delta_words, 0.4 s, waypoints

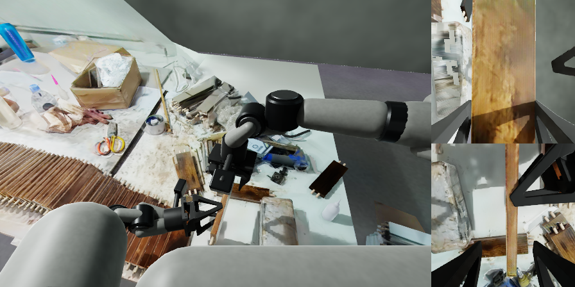R 33 450 306, -6 98 -17, -95 0 31, 51. L 2 524 267, 98 2 19, 2 -100 -2, 59. Base. Camera 668, 0 71 70, 100 1 0

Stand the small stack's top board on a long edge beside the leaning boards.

R left 4 up 2 away 2 tipaway 0 close 1 L right 1 down 3 near 4 tipnear 1 tipright 1 close 11 B500500500
